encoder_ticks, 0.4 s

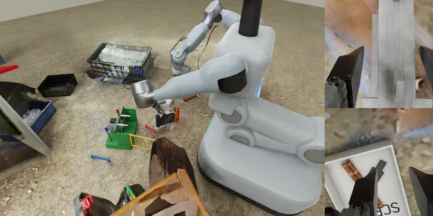R joints 25 43 -97 104 -31 14 -49, 395 -212 219, 9 1 -100, 10 99 2, 28. L joints -3 -71 83 -61 -24 -11 53, 383 -19 130, -34 -41 -84, -78 63 0, 46. Camera -36 773 1090, 34 -62 -71, -88 -48 0
2333,2534,948,3232,1700,2210,1490,28,2008,1239,2996,1357,1780,1921,2650,46

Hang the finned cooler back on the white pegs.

2356,2508,934,3228,1645,2261,1519,28,1993,1250,2991,1284,1820,2009,2636,46
